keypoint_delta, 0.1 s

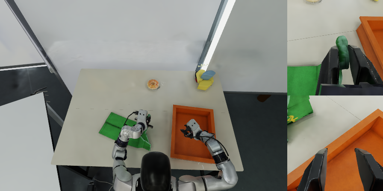R 239 950 393, -56 58 59, 73 1 68, 36. L 32 946 463, 42 50 76, 91 -21 -36, 13. Camera 1122, 0 84 55, 100 0 0

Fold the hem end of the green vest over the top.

R500500500500500500500500500 L465504510501492503525491493
